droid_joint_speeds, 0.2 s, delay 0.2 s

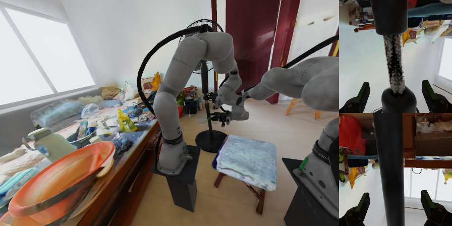R joints 0 85 33 -69 81 128 28, 624 172 332, 11 99 -8, -99 11 -1, 90. L joints -61 37 28 -118 87 108 30, 622 183 572, 69 73 -2, -73 69 -1, 90. Camera -436 49 883, 81 45 -39, 40 -89 -20

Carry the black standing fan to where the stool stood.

[0.00, 0.01, 0.00, 0.00, 0.03, -0.02, -0.03, 0.00, 0.07, -0.01, -0.08, 0.01, 0.03, -0.04, 0.00, 0.00]
